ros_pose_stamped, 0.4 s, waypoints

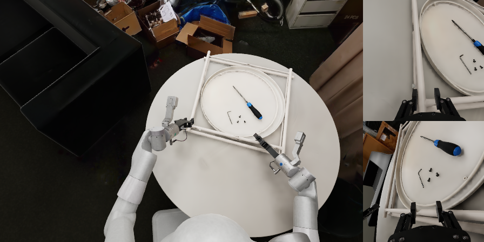R 434 -346 97, 85 31 -42, -14 -64 -75, 35. L 563 -33 84, 53 -55 -65, -35 -84 42, 30. Camera 128 49 1113, 39 -4 -92, -11 -99 0
right_pose: {position: {x: 0.4337, y: -0.3456, z: 0.0965}, orientation: {x: -0.801, y: 0.261, z: -0.425, w: 0.332}}
right_gripper: {position: 0.0351}
left_pose: {position: {x: 0.5631, y: -0.0329, z: 0.0842}, orientation: {x: 0.902, y: -0.097, z: 0.323, w: 0.270}}
left_gripper: {position: 0.0305}

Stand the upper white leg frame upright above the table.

right_pose: {position: {x: 0.4340, y: -0.3455, z: 0.0968}, orientation: {x: -0.801, y: 0.262, z: -0.425, w: 0.332}}
left_pose: {position: {x: 0.5597, y: -0.0298, z: 0.0739}, orientation: {x: 0.909, y: -0.084, z: 0.314, w: 0.262}}
left_gripper: {position: 0.0297}
